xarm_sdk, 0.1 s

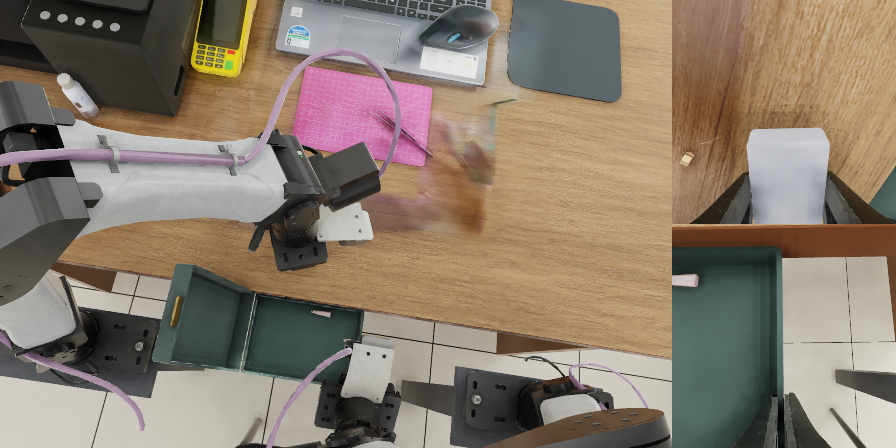R 12 -67 -13, 58 0 -82, -1 -100 -1, 3. L 172 42 33, -2 -7 -100, -94 -34 4, 34. Camera 3 11 705, 30 -2 -95, 15 -99 7
right.set_servo_cartesian([12.2, -67.1, -13.4, -179.1, -35.2, -1.3])
right.set_gripper_position(27)
left.set_servo_cartesian([171.7, 41.9, 32.8, 177.7, -3.2, -70.1])
left.set_gripper_position(320)

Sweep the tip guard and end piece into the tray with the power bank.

right.set_servo_cartesian([13.7, -69.7, -13.4, -179.5, -35.6, -2.4])
right.set_gripper_position(0)
left.set_servo_cartesian([210.2, 58.2, 45.5, 179.8, -4.6, -60.3])
left.set_gripper_position(220)
